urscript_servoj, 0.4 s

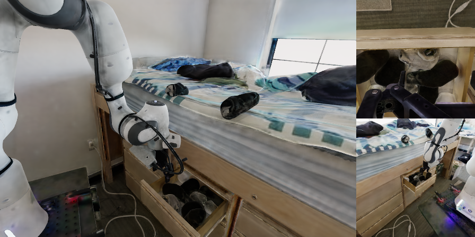R joints -8 20 7 -145 -13 169 -1, 474 12 -362, 7 0 -100, -18 98 -2, 88. Camera 201 -520 176, 50 77 -40, 85 -52 6
servoj([-0.1346, 0.3472, 0.1198, -2.5259, -0.2193, 2.9519, -0.0134])
rq_move(0)

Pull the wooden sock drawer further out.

servoj([-0.1601, 0.4173, 0.1218, -2.4746, -0.2327, 2.9840, -0.0610])
